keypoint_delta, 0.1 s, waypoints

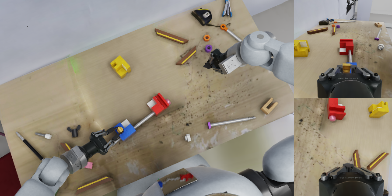R 225 1100 373, -36 92 14, -53 -33 78, 0. L -107 1147 129, 68 50 54, 62 0 -78, 22. Camera 1239, 0 98 22, 100 0 0

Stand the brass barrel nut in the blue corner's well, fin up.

R500500500500500500500500500 L500506499495501506504501496
